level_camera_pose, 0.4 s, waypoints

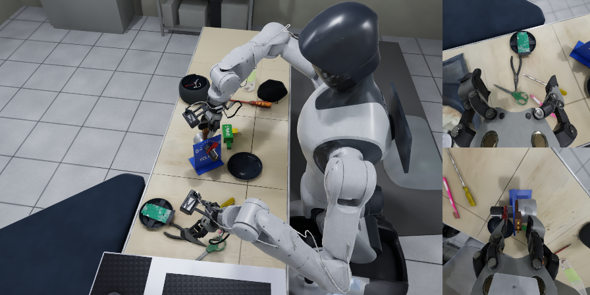R -50 924 867, -27 95 -16, -49 0 87, 43. L -87 952 511, -71 61 34, 42 -1 91, 121. Camera 1122, 1 76 65, 100 -1 0
R488731467473595484451500587043 L478738378429561534542499591121

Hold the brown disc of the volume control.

R487735466473595485451500587042
